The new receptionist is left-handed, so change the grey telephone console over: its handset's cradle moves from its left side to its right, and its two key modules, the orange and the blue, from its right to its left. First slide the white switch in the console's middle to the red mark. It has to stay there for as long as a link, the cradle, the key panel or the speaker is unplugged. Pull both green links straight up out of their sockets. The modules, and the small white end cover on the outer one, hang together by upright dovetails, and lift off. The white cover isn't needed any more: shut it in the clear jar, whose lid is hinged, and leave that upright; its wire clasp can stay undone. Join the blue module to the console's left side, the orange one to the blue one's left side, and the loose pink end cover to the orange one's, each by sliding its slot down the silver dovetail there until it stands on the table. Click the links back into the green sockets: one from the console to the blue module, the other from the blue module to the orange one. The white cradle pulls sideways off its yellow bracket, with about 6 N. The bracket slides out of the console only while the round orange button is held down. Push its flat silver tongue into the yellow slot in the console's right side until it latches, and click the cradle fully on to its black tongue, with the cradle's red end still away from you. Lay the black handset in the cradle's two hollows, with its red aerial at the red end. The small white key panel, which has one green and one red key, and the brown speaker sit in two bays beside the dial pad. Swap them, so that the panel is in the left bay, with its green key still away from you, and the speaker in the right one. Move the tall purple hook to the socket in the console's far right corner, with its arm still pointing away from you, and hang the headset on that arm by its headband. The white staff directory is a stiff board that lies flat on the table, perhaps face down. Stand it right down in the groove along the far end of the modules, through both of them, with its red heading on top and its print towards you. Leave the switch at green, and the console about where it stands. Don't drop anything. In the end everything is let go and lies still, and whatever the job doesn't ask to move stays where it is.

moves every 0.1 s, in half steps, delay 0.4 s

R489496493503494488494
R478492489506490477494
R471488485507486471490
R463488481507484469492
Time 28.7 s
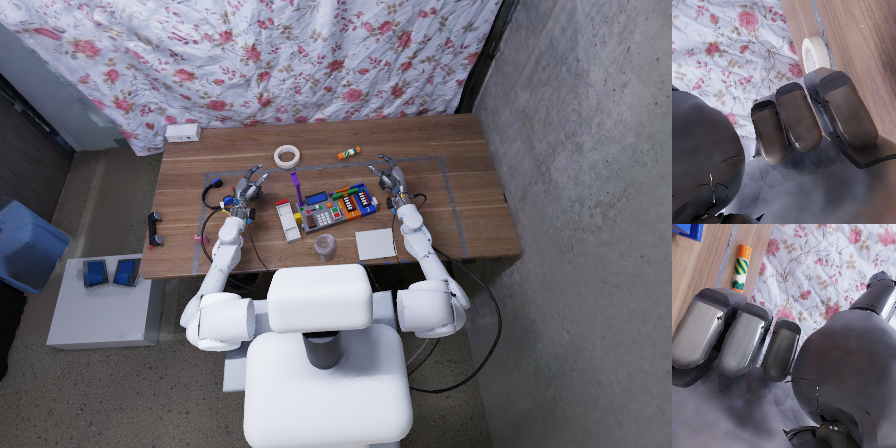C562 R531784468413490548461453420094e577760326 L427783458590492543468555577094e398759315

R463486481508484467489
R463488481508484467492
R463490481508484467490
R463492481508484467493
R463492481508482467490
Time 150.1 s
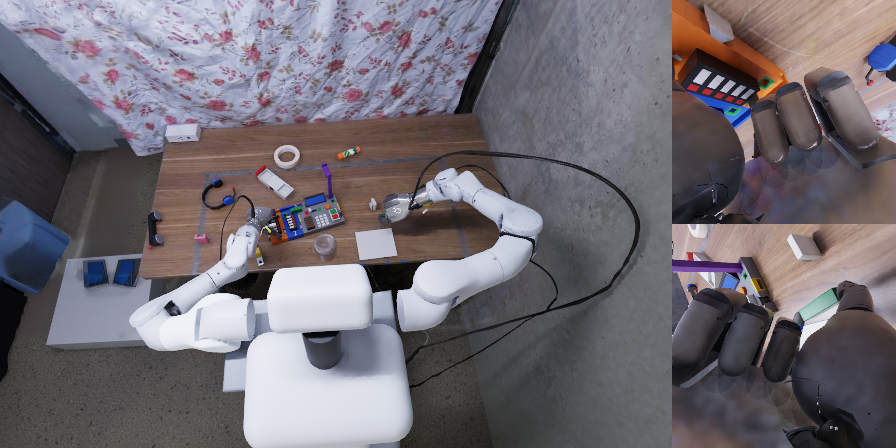C562 R544801425478582554596507528045e608699350 L432814415498600498466501594075e374739306

R443484491 L495450505
R441484496 L480464506508492502500
R434486499 L466478498510484502500
R424484499 L460482495510480502500
R424488501 L457484492510478502494
R425490505 L452484493510478502494
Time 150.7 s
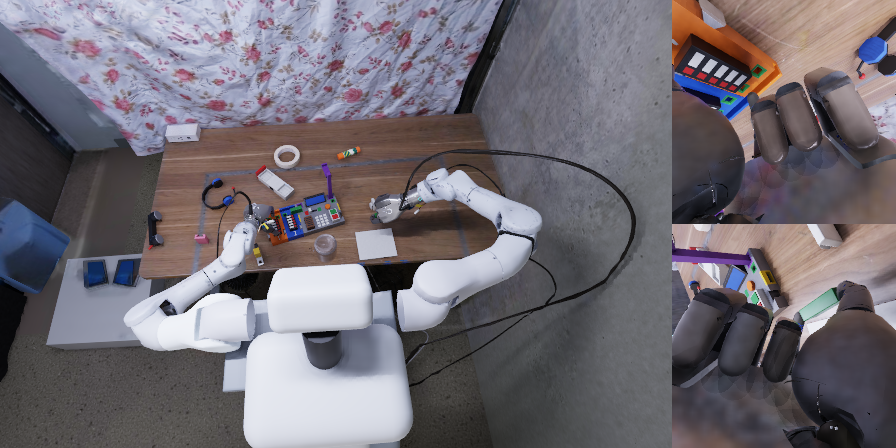C562 R535799423479582554596507527045e607698351 L431807415498600498465501594075e372737305

R425490505 L452488493509478504500
R425492503 L452490495509476504500
R423492502 L455494491508476500500
R425494503 L457496490506478499500
R425494503 L454494493506476499495
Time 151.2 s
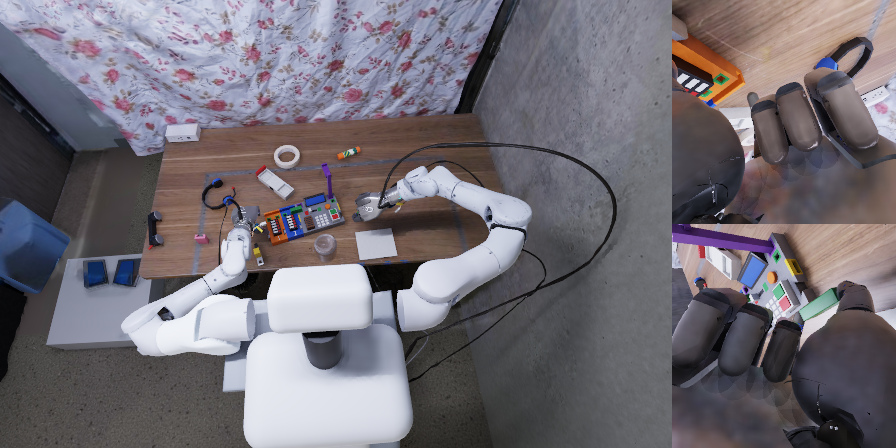C562 R518797424479582554596507527045e602699357 L419804414494600506448492585072e372737301

R427496505 L454494495506474499495
R427494503 L454496495504474499500e524532485
R427494503 L456498494502476499500e526534484
R427494505 L452502493503474497500
R427494505 L450498494505474497500
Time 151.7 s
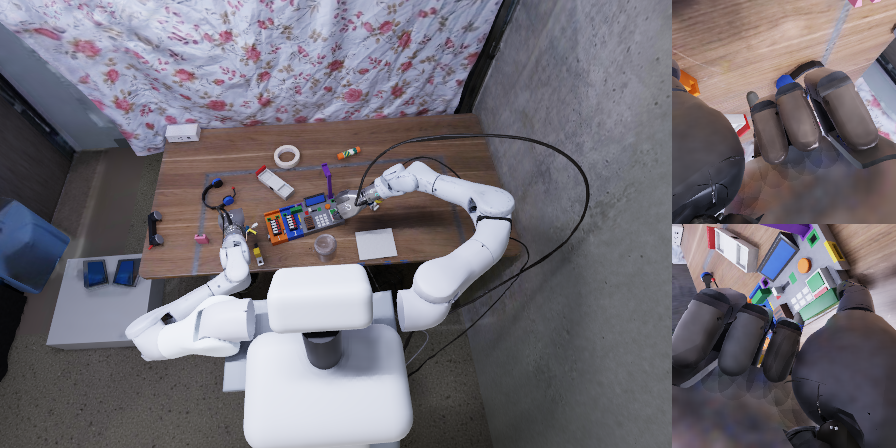C562 R499795425479582554596507527045e594700365 L407802412491599510431487571068e374740298

R427494505 L451496497503474497494
R425496505 L453494497501474496494e524526504
R427496503 L455494500502474499500e536536496
R427494503 L454502495501474496500
R427494505e444518520 L452504493499474494500
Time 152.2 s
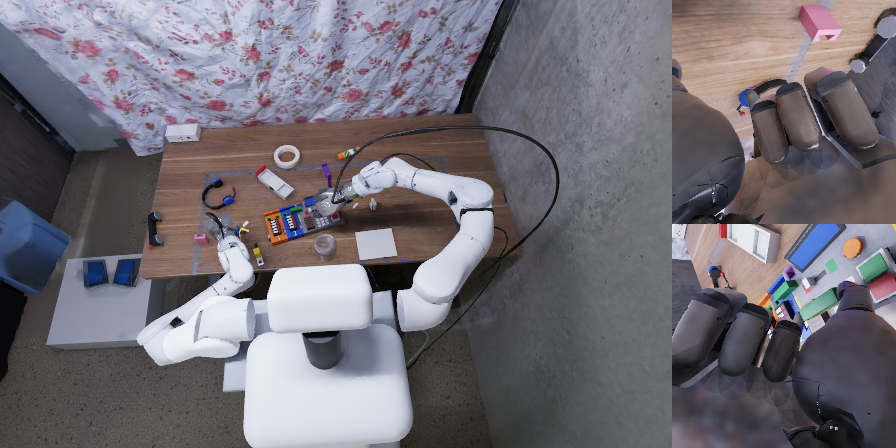C562 R481793427478582554596507528045e583701373 L395803409491599510417487554065e380747296

R427494505e443518517 L451498497501474496500e543534500
R425494505 L452502495499472496500e544534506
R423496504 L450510492497472493500
R427496505 L449504496497474493500
R436512503 L445500499497472493496
